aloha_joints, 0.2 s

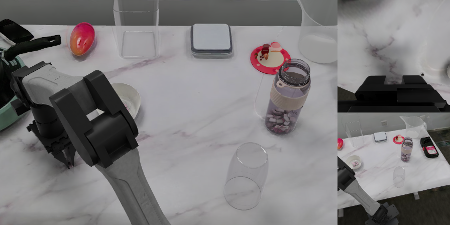R joints 23 125 94 -60 0 3, 336 143 12, -2 0 -100, 34 -94 0, 7. Camera -285 103 941, 59 -19 -79, -31 -95 0
[0.394, 2.184, 1.645, -1.047, -0.001, 0.049, 0.10]

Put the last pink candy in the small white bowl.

[0.392, 2.144, 1.646, -1.050, 0.000, 0.048, 0.00]
